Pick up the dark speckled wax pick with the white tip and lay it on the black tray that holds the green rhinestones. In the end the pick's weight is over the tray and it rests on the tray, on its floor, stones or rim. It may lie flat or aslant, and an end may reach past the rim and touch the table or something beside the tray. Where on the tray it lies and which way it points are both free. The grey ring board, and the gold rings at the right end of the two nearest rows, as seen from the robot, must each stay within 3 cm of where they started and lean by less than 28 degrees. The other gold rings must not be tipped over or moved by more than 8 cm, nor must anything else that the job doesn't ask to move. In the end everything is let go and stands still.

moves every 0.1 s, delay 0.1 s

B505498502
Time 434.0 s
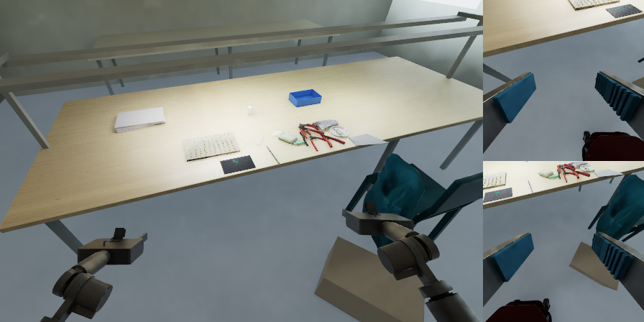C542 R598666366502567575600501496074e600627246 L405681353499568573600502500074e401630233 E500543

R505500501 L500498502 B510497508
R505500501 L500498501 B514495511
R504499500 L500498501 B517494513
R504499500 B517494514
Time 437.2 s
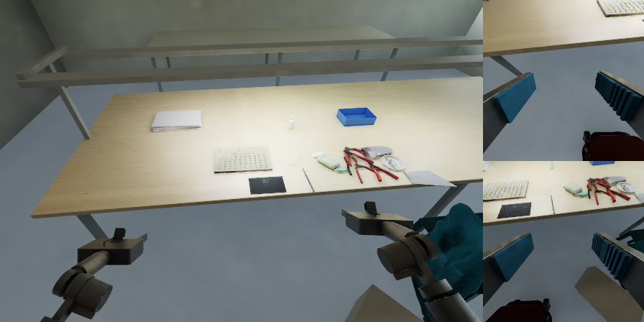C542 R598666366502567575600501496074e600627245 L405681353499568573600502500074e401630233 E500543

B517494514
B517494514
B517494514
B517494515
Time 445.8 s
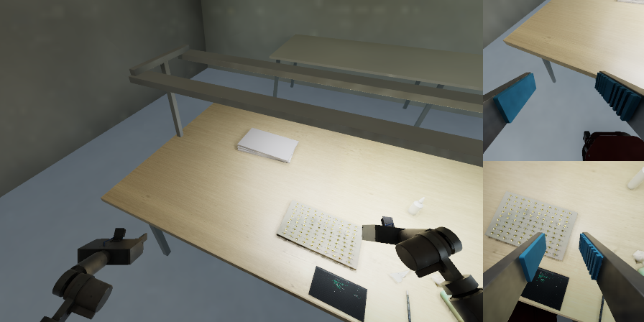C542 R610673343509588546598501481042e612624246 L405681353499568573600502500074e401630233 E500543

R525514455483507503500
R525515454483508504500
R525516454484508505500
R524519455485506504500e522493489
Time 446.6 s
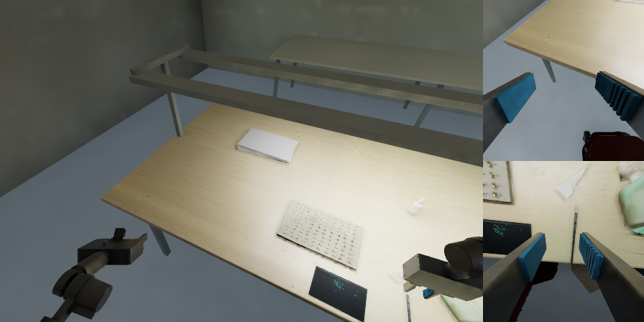C542 R630689306501600504593501462042e625620240 L405681353499568573600502500074e401630233 E500543

R510532482495503502500
R505530491e505497497
R500526498e505497499
R500518499
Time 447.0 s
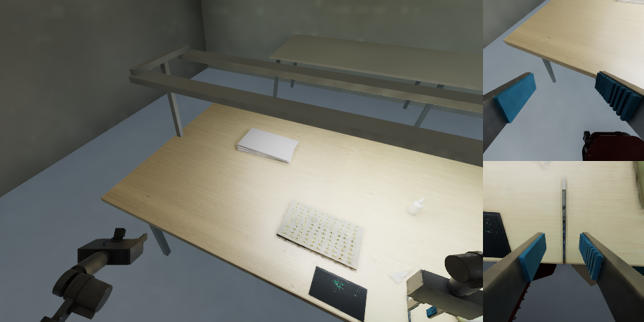C542 R632702301499600500592501460042e627620238 L405681353499568573600502500074e401630233 E500543

R500511500
R499505501
hold
hold
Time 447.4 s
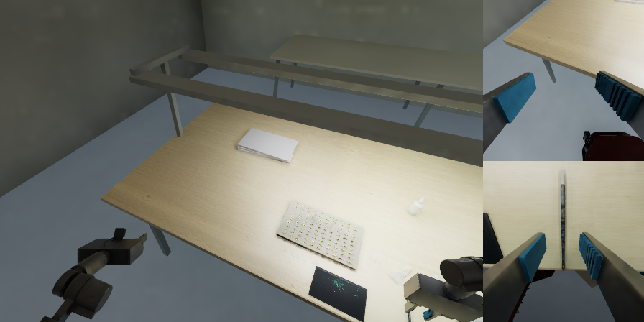C542 R632704301499600500591501460042e626620238 L405681353499568573600502500074e401630233 E500543

hold
R500504499
R499508498
R499513498
R500516498
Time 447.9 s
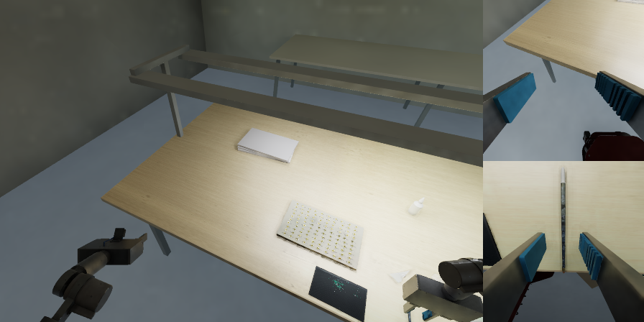C542 R632708301499600500591501460042e626620238 L405681353499568573600502500074e401630233 E500543

R500515499e504497501
R499515499500499499500e505497502
R500512499
R500508500
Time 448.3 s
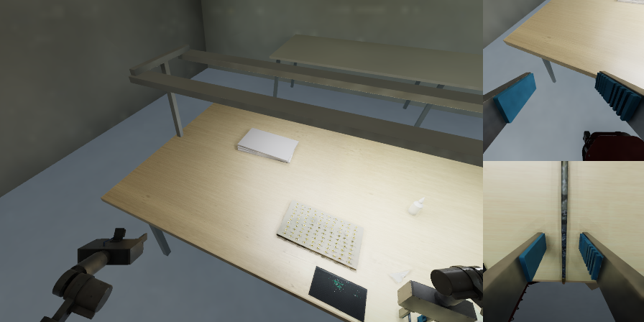C542 R632714299500600499592500461042e626620239 L405681353499568573600502500074e401630233 E500543

R500504500
R500502501
Re505497500
Re506497499
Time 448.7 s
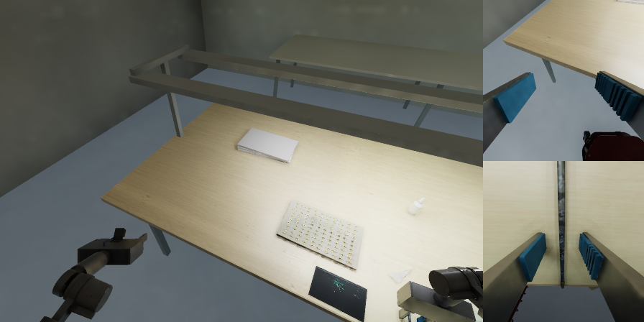C542 R632715299500600499592500460042e626619239 L405681353499568573600502500074e401630233 E500543

hold
hold
hold
R500500501501500500460
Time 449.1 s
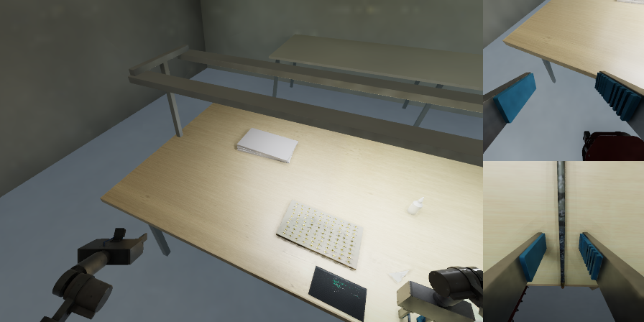C542 R632715300500600499592500460042e627619239 L405681353499568573600502500074e401630233 E500543

R501500501501500500460
R500500500500500500484
hold
hold
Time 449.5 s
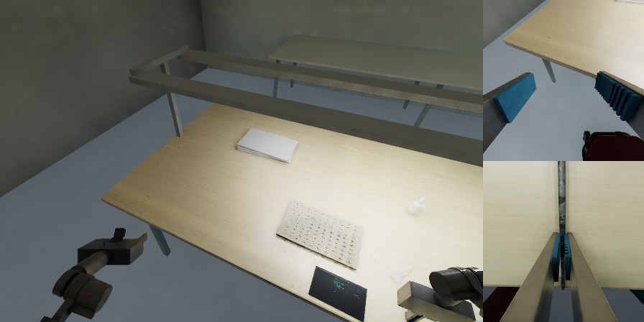C542 R632715300500600500592500460005e627619239 L405681353499568573600502500074e401630233 E500543

hold
R500497500
R500493500
R498488500
R497484501
R495486502
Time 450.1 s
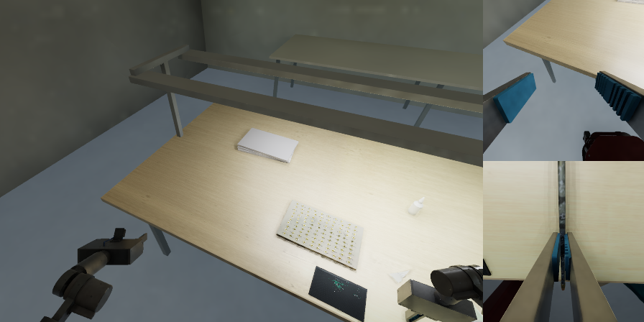C542 R631711300500600500592500460005e628618239 L405681353499568573600502500074e401630233 E500543

R493489503e506496501
R496494502e505496501
hold
hold
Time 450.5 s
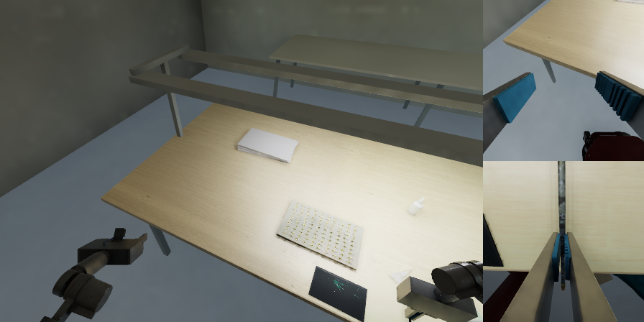C542 R629708300500600499592500460005e629618238 L405681353499568573600502500074e401630233 E500543

hold
R494499502500503500496
R489497504500506500496
R479495508500512500496
R471495510500516500496
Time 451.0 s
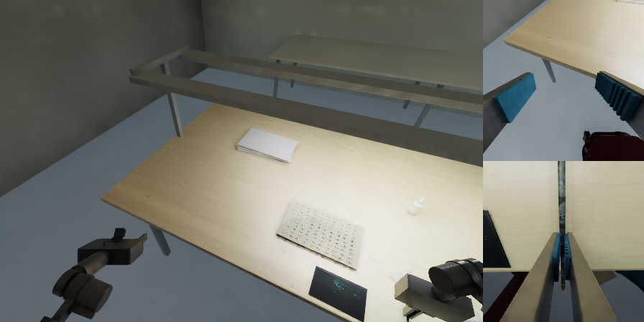C542 R625707302500600499586499450005e627619240 L405681353499568573600502500074e401630233 E500543

R464496513500519501496
R460496514500522501496
R456497516501522500496
R455499516500522500496
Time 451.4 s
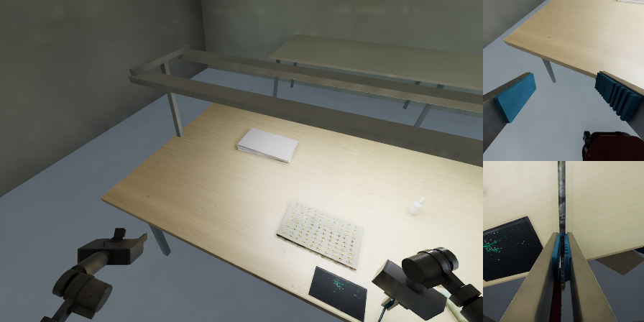C542 R608705308500600500565500424005e616622246 L405681353499568573600502500074e401630233 E500543

R457501515500522500496
R459501515500521500496
R462504514500519500496
R466506513501518500496
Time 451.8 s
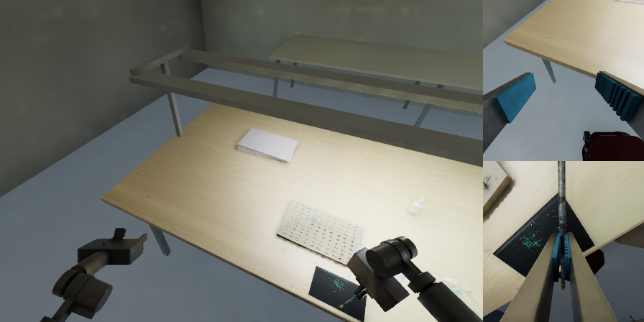C542 R590706315500600500537500407005e603624252 L405681353499568573600502500074e401630233 E500543

R473510510501513501496
R479513507500508501496
R487514504500504500496
R494514503
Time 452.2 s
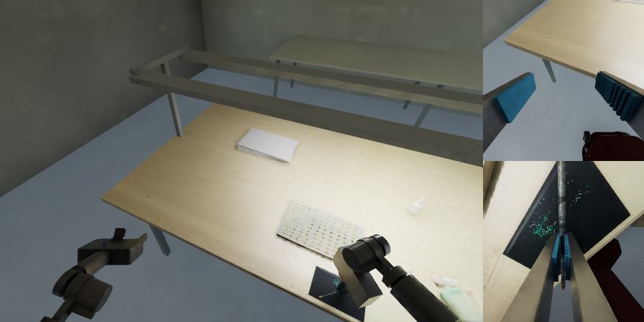C542 R581711318499600500523500403005e596624256 L405681353499568573600502500074e401630233 E500543

R498510501
R500507500
R500504500
hold
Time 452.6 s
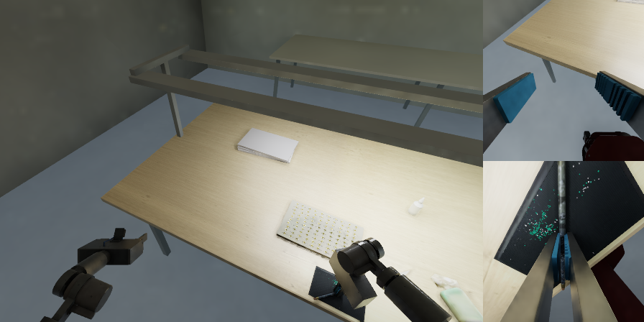C542 R581714318499600500523500403005e594624257 L405681353499568573600502500074e401630233 E500543

hold
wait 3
R500501500500500500536
R500501500500500500536
R500500500500500500517
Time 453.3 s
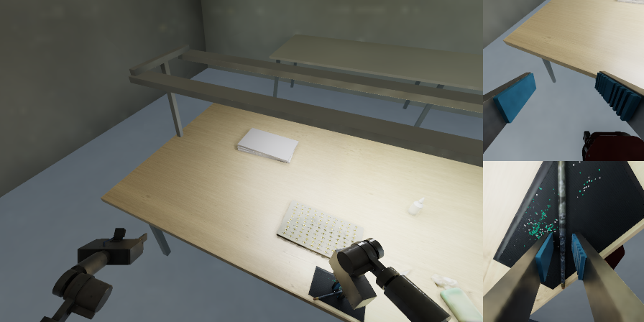C542 R581714318499600500523500403040e594624257 L405681353499568573600502500074e401630233 E500543

hold
hold
hold
R500494500
R500487501
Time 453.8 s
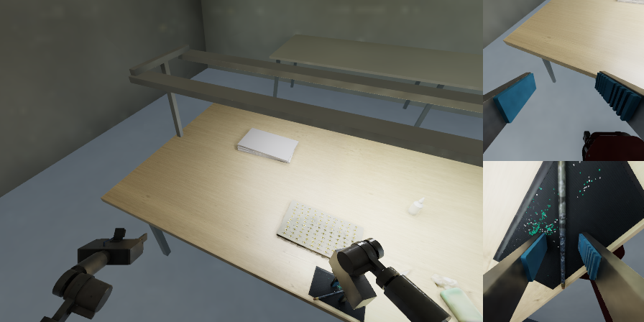C542 R581714318499600500523500403040e594624257 L405681353499568573600502500074e401630233 E500543

R500477500
R500469499
R501468499
R501468500
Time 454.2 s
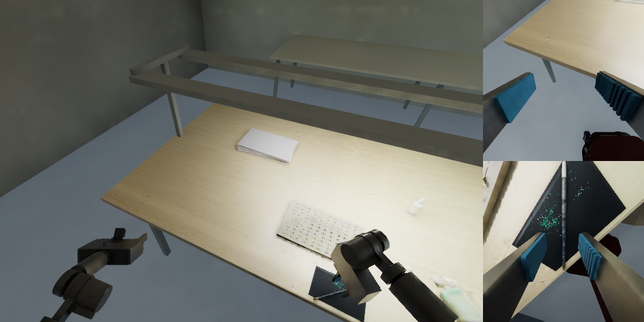C542 R580701319499600500524500403040e596624256 L405681353499568573600502500074e401630233 E500543

R500475500
R500483500
R501492500
hold
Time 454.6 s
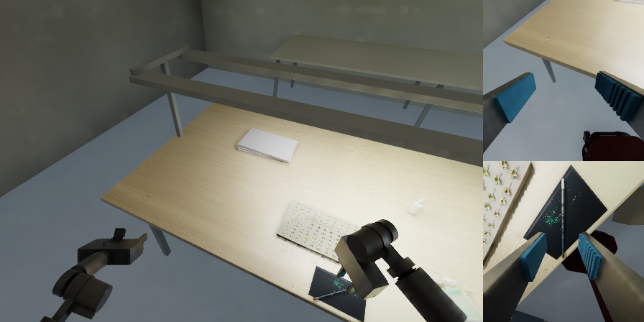C542 R580694318499600500524500403040e596624257 L405681353499568573600502500074e401630233 E500543

hold
hold
hold
hold
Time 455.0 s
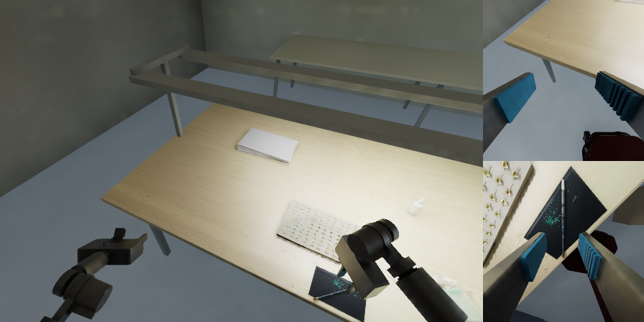C542 R580694318499600500524500403040e596624257 L405681353499568573600502500074e401630233 E500543

hold
hold
hold
hold
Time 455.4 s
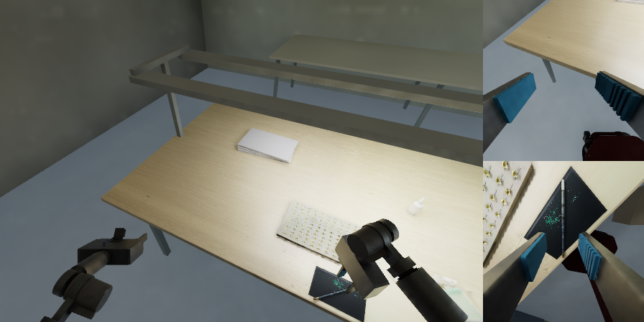C542 R580694318499600500524500403040e596624257 L405681353499568573600502500074e401630233 E500543

hold
hold
hold
hold
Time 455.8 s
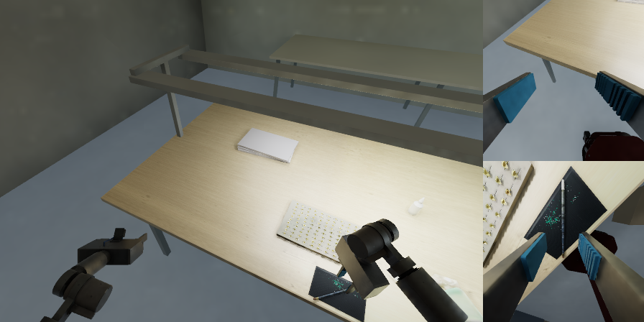C542 R580694318499600500524500403040e596624257 L405681353499568573600502500074e401630233 E500543

done
